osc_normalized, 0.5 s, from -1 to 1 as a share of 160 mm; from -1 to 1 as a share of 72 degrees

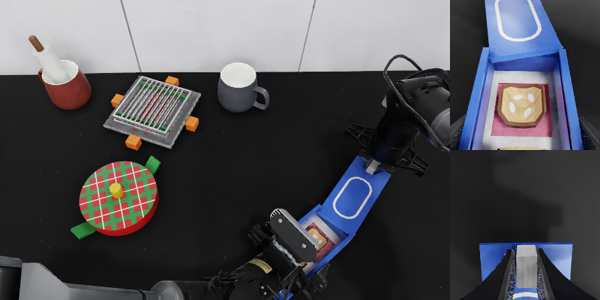R 365 -321 61, 13 -11 -99, -62 -78 1, 14. L 207 -171 41, 52 -63 -57, -78 -63 0, 80. Camera 16 -37 628, 56 0 -83, 1 -100 0

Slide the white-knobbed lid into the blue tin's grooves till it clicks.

[-0.160, -0.061, 0.007, 0.000, 0.002, -0.138, 1.00, 0.000, 0.000, 0.000, 0.000, 0.000, 0.000, -0.45]
